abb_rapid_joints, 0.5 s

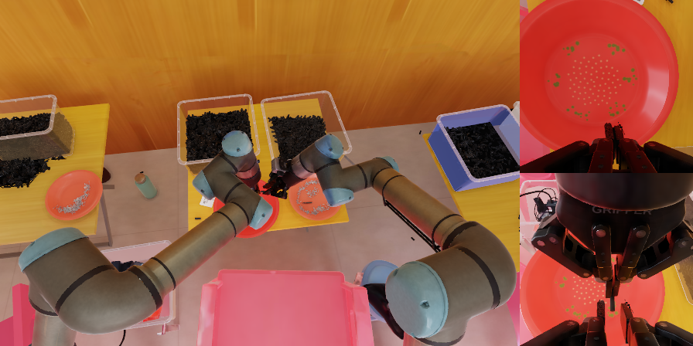R joints 104 -57 90 -133 -56 108, 600 -26 107, 0 58 -82, 100 0 0, 19. L joints 45 -53 75 -119 -97 45, 600 12 99, 0 -17 -99, 100 0 0, 4. Camera 123 31 1129, 47 -3 -88, -7 -100 0
T_ROB_R: MoveAbsJ [104.5,-57.3,89.9,-132.5,-56.4,108.2], vmax, fine, tool0;
T_ROB_R: g_MoveTo 19.1;
T_ROB_L: MoveAbsJ [44.9,-52.6,74.7,-119.3,-97.4,45.0], vmax, fine, tool0;
T_ROB_L: g_MoveTo 4.2;

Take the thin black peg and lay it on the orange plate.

T_ROB_R: MoveAbsJ [105.1,-56.0,89.7,-133.9,-56.5,108.9], vmax, fine, tool0;
T_ROB_R: g_MoveTo 0.0;
T_ROB_L: g_MoveTo 0.0;
